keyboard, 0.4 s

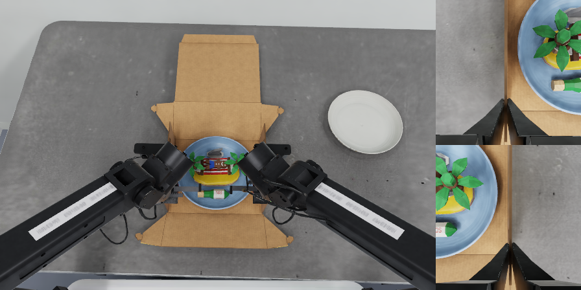R 113 747 263, 0 94 35, 100 1 -2, 3. L -118 751 266, 1 94 35, 100 0 -2, 3. Camera 848, 0 89 45, 100 0 0

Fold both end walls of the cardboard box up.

R> a1 r1 w2 z17 L> d2 z33
